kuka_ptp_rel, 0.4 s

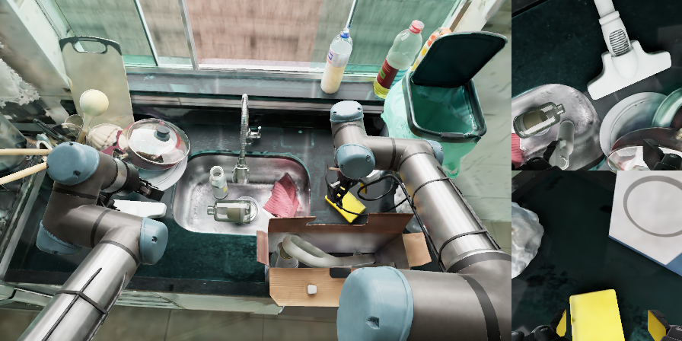R joints 89 -59 86 -97 -105 -34, 577 -250 237, -33 -24 -91, -57 82 -1, 87. L joints 79 -91 118 -135 -91 14, 538 327 353, 31 -7 -95, 42 91 7, 88. Camera 185 15 1135, 47 2 -88, 5 -100 0

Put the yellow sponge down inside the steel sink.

R: PTP_REL {A1 -0.44, A2 -0.09, A3 -0.14, A4 0.26, A5 0.12, A6 -1.00}
R: GRIP(87.6)
L: GRIP(87.4)
